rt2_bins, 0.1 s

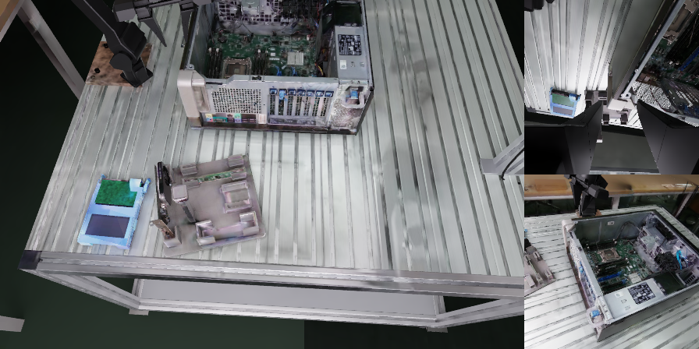R 182 37 225, 31 -17 -94, 54 84 2, 39. Camera 710 -277 749, -31 34 -89, 74 67 0

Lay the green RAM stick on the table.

0 147 119 124 128 134 95 154
